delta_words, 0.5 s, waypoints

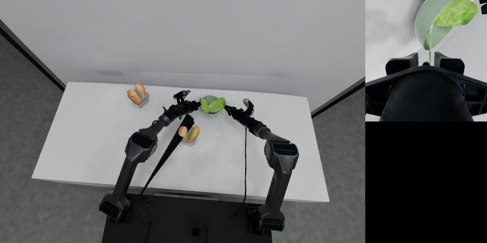R 276 953 487, -47 49 74, -69 -72 3, 25. L 91 952 506, 59 62 52, -73 68 0, 25. Camera 1047, 1 92 39, 100 -1 0

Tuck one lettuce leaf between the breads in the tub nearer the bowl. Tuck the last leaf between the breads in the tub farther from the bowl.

R left 5 up 5 away 3 tipaway 2 ccw 2 close 1 L right 5 up 5 away 5 tipaway 2 close 1
